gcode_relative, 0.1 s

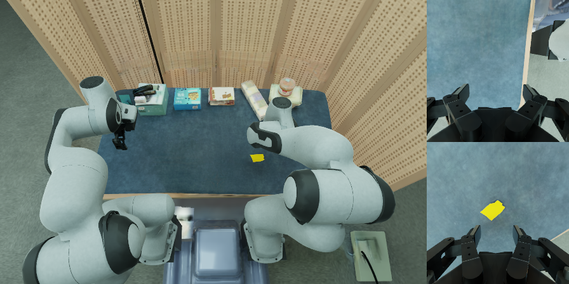R 355 -270 166, 1 -1 -100, -58 -82 0, 52. L 309 351 314, -2 1 -100, -100 -2 2, 85. Camera -187 -15 1138, 50 0 -87, -1 -100 0

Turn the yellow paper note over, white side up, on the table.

T1 G91 G1 X1.3 Y-1.2 Z-10.5 A-0.1 B0.1 C3.9 S52.0
